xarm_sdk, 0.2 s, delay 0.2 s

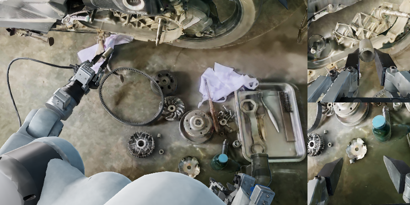R 295 -21 206, 28 46 -84, 46 -83 -30, 60. L 329 500 302, 97 20 -17, 15 -96 -25, 20. Camera 74 48 1208, 25 24 -94, 69 -73 0
right.set_servo_cartesian([294.7, -20.7, 205.6, -160.3, -26.2, 19.8])
right.set_gripper_position(502)
left.set_servo_cartesian([329.0, 500.4, 302.3, -123.6, -72.6, -46.1])
left.set_gripper_position(167)

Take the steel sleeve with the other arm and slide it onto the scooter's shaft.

right.set_servo_cartesian([293.2, -42.3, 187.0, -172.5, -27.5, 24.7])
right.set_gripper_position(505)
left.set_servo_cartesian([328.0, 547.4, 300.4, -118.8, -70.3, -40.9])
left.set_gripper_position(0)
